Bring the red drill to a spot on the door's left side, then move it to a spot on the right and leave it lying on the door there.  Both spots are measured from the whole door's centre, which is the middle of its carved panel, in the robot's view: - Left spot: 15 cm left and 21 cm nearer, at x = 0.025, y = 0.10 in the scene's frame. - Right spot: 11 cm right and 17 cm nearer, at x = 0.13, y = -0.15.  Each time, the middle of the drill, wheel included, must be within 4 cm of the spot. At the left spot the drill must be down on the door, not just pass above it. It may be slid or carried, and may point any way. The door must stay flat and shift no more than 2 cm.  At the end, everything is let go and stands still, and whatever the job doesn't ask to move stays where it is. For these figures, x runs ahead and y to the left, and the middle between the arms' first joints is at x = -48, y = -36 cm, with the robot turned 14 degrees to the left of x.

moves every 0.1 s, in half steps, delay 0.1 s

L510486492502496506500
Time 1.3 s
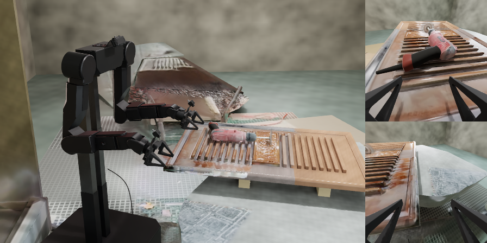C520 R486687640586540467464501407099e370680672 L526685744586539465464497407099e419681797

R501496497 L518478487504490516500
R501496497 L540442464503488518500
R501498497 L548420441501486519500
L553426437501486519500
L552446438501486519500e600484426
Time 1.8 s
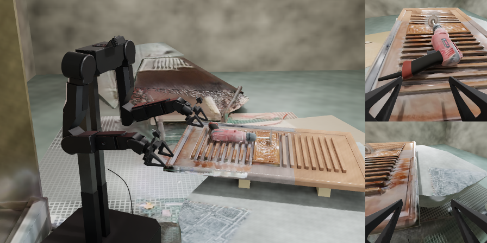C520 R486687640586540467464501407099e370680672 L533678740580556477473499404099e431681787

L538474454502490516500e577484456
L539496451505494519500
L543508454505488526500
L540502447501490521500
L536500448502492516500e566470460
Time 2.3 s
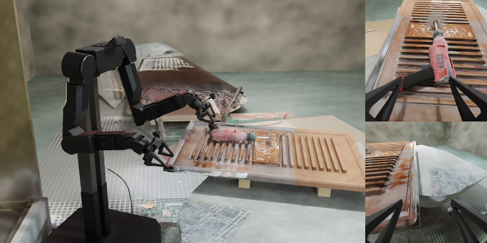C520 R486687640586540467464501407099e370680672 L544671730572568487484499401099e450676774

L528516462505492519500e558472478
L530520465506496517500
L529510481505494513500
L515514488504496509500
L509512484501498508500e525486497
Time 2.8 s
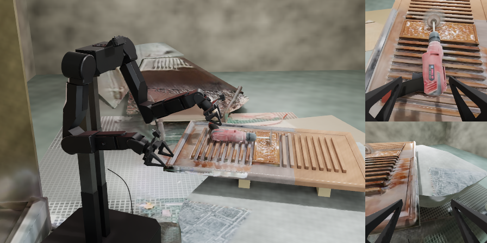C520 R486687640586540467464501407099e370680672 L551672723565575493489500401099e463670766

L506510481499498509500e525486499
L512504481
L518504496503496503500
L515510499502496506500
L512510493502496506500e526484501
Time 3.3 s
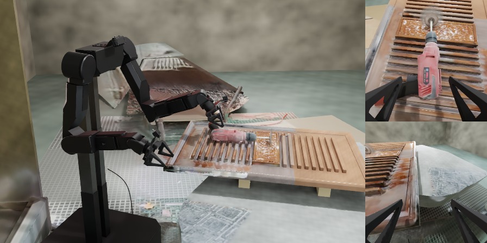C520 R486687640586540467464501407099e370680672 L553672719563578494490499400099e467667765

L510506492e524484506
L508504499
L505508509
L504508509
L503508507
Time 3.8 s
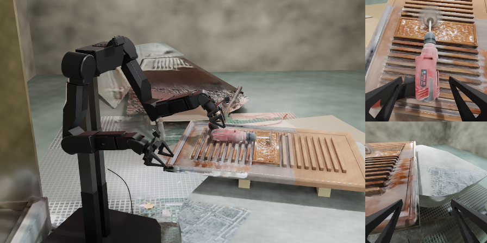C520 R486687640586540467464501407099e370680672 L554672717562578494491500400099e470665765

L503506507
L503506507
L503504507
L501502504
hold
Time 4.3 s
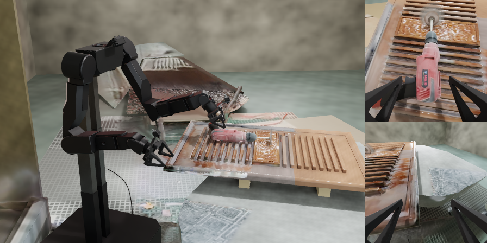C520 R486687640586540467464501407099e370680672 L554673718562579495492500400099e470665765

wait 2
L506512498500502506500
L509526496501502515500
L517540500503500520500
L522550500503500525500
L520554503503500525500e534472500
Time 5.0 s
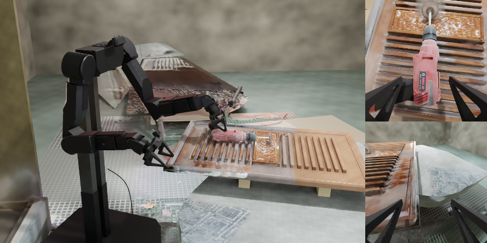C520 R486687640586540467464501407099e370680672 L556678716553584495490500400099e473663764

L517552504505500524500e535472502
L517544511507502519500
L511540502504502516500
L509536501502500510500
L508534499
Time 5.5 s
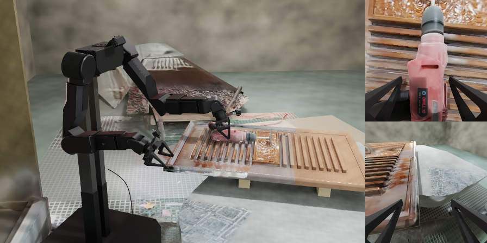C520 R486687640586540467464501407099e370680672 L560688717539592496489500401099e480657764

L504528499
L502520495
L499514492e508494504
L501510491e510492505
L504506500
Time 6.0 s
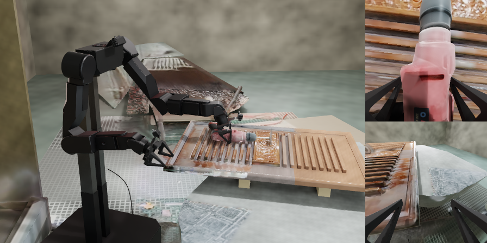C520 R486687640586540467464501407099e370680672 L562694716537593495489498401099e482655764

L505506507
L501504504502500499460
L501502502502500499460
L501502502500500500460
L501504502500500500460
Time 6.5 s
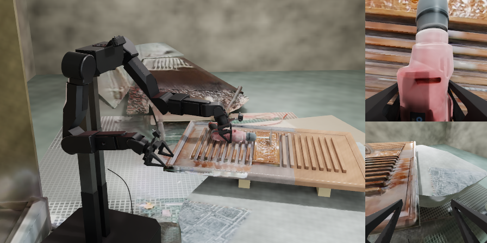C520 R486687640586540467464501407099e370680672 L562694716537593495489500401074e482655764

L501502502500498500460
L499504503500500500460
L501496502500500496490
L501486502499500492490
L501472502499500492490
L503456501498500490490
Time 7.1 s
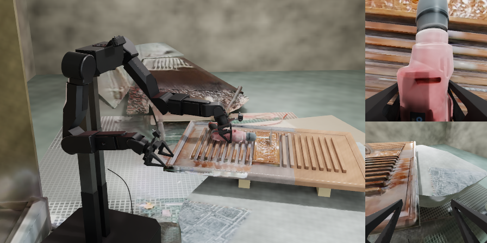C520 R486687640586540467464501407099e370680672 L562694716538593496489500401074e482655764

L504444499498500490490
L511428494498500490490e516486515
L518416487495502487490e522480513
L525406482494506483490
L529408476493504481490
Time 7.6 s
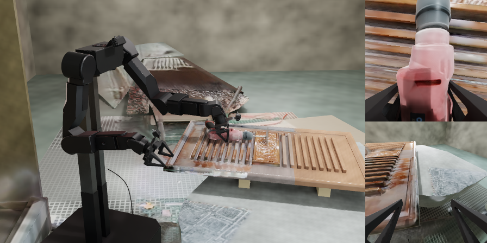C520 R486687640586540467464501407099e370680672 L558694719533594500491503400074e482656767

L531414474492504479490
L531422474491504482490
L529424474491502482490
L529426474492502484490
L529426474492504484490
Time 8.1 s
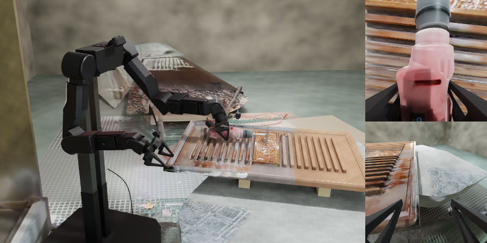C520 R486687640586540467464501407099e370680672 L559691719534594499490503400074e483655768

L526434478493504486490
L516458485496502489490
L502490495
L493510498
L494512500
